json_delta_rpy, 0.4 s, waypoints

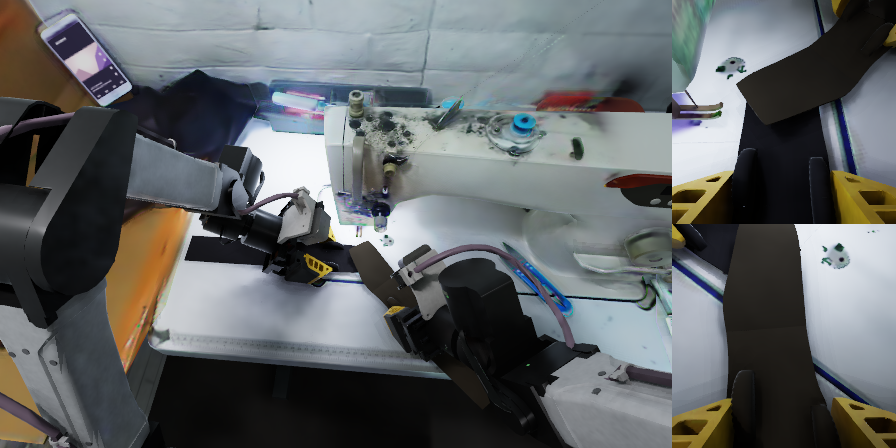R 250 -62 18, 55 43 -72, 62 -79 0, 47. L 324 72 12, -3 -84 -54, -100 3 2, 46. Camera 47 5 567, 51 9 -85, 9 -99 -4

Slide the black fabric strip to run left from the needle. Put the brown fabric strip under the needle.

{"right": {"position": {"x": 0.0, "y": 0.0, "z": 0.2}, "grip": 0.47}, "left": {"position": {"x": 14.9, "y": 0.5, "z": -0.3}, "rotation": {"roll": 0.6, "pitch": 0.2, "yaw": -0.1}, "grip": 0.45}}
